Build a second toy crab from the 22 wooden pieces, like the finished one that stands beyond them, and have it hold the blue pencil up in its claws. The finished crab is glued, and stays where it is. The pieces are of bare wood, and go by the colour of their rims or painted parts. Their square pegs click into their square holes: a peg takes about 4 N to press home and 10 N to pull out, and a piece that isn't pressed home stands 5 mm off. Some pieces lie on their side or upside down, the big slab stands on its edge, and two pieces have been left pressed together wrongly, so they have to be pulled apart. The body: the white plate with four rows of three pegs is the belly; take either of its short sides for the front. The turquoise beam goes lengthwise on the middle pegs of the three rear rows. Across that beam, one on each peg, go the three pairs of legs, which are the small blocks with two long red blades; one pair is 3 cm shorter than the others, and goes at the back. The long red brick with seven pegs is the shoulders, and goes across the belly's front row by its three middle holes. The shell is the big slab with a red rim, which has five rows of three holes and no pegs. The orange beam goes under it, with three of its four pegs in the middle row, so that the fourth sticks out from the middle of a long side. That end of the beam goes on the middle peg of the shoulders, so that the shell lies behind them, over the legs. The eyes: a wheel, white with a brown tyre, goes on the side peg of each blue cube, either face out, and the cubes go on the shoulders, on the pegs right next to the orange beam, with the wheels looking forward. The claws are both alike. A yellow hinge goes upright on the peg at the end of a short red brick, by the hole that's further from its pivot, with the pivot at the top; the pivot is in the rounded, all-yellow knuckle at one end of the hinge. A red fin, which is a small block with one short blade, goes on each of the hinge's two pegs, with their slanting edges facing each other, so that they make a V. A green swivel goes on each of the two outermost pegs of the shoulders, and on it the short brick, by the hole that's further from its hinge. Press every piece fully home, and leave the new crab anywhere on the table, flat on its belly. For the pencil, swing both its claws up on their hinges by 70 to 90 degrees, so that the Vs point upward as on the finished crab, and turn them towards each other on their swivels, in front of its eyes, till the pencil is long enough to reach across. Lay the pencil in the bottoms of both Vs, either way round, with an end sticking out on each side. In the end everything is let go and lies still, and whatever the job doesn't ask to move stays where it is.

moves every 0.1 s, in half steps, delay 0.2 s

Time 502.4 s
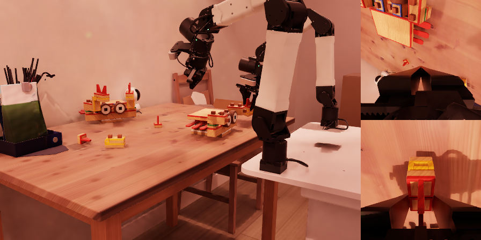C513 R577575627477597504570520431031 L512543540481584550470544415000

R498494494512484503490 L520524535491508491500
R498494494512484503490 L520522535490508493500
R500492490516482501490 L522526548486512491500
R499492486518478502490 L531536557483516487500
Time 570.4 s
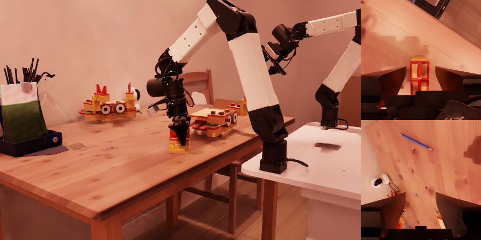C513 R589538637439571536543567439046 L506583513516599496493497400053

L501506502
L501502502502500499466
L501502502502500499466
L501502502500500500480
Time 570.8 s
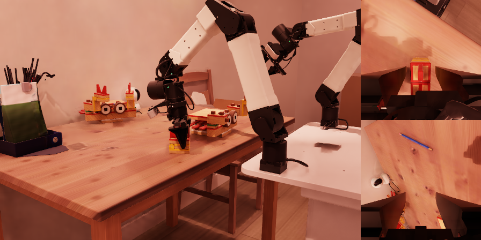C513 R589538637439571536543567439046 L506584514515599497493498400046

L501502502500500500489
L500502500500500500489
L500502500500500500489
R483508483487506502460 L505472496
R467514467472512503460 L508442494498502501490
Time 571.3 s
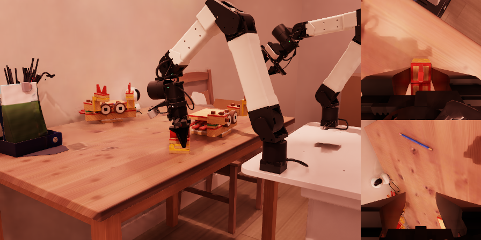C513 R589538637439571536543567439046 L506584514516599497493498400031

R474512474475512503470 L508446494
R476514473474516502489 L528464484485506511490
R466518463467518499500 L548472475475510520490
R458522456462520498500 L556472479471512528490
